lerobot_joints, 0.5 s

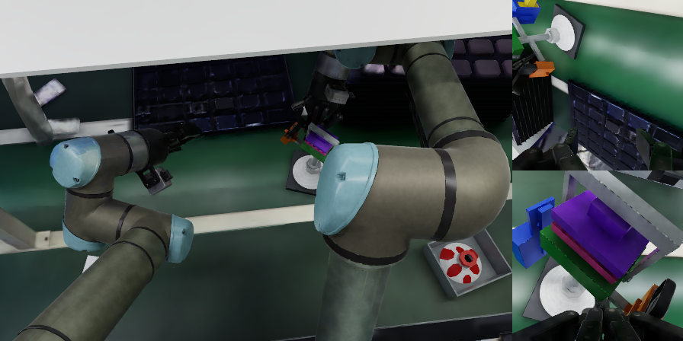R joints 79 -55 75 -77 -79 -12, 577 -179 122, -49 30 -82, 10 95 29, 0. L joints 68 -86 128 -176 -106 -43, 548 103 217, 50 -50 -71, -8 79 -61, 65. Camera 72 2 1024, 43 -5 -90, -11 -99 0
{"right_j1.pos": 79.1, "right_j2.pos": -55.1, "right_j3.pos": 75.0, "right_j4.pos": -77.4, "right_j5.pos": -78.7, "right_j6.pos": -12.1, "right_grip.pos": 0, "left_j1.pos": 67.6, "left_j2.pos": -85.6, "left_j3.pos": 128.3, "left_j4.pos": -176.0, "left_j5.pos": -106.1, "left_j6.pos": -42.7, "left_grip.pos": 74}

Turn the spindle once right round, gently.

{"right_j1.pos": 85.5, "right_j2.pos": -53.0, "right_j3.pos": 71.4, "right_j4.pos": -74.3, "right_j5.pos": -88.9, "right_j6.pos": -27.0, "right_grip.pos": 0, "left_j1.pos": 67.6, "left_j2.pos": -85.6, "left_j3.pos": 128.3, "left_j4.pos": -176.0, "left_j5.pos": -106.1, "left_j6.pos": -42.7, "left_grip.pos": 74}
